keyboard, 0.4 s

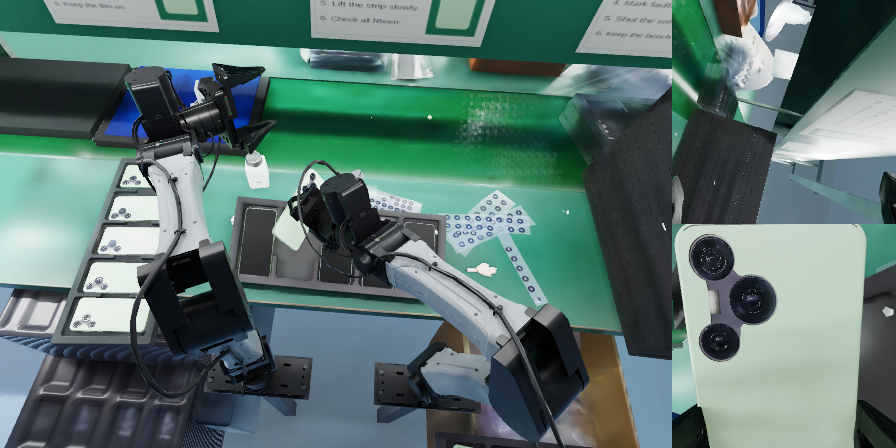R -51 644 407, -56 57 61, 59 78 -19, 71. L -123 477 537, 81 7 58, -9 -96 26, 97. Camera 832, 1 86 51, 100 -1 0

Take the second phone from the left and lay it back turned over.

R> d16 r11 w9 k1 q1 j10 x11 L> d32 f45 s9 k2 e5
